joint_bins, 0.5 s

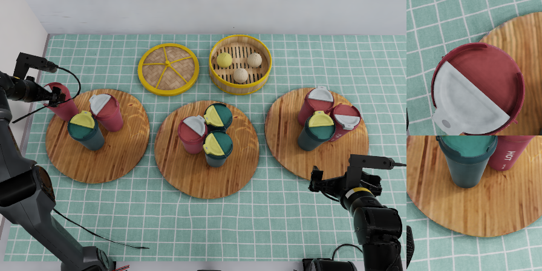R joints -5 46 -41 -1 49 1, 229 -316 223, 67 -10 -74, -9 -99 5, 99. L joints 25 118 -116 -15 72 43, 467 481 189, 44 -5 -89, -22 -97 -5, 99. Camera 6 1 969, 39 2 -92, 2 -100 -1

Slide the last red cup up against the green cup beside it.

128 128 128 128 128 128 254 126 145 112 131 136 124 254
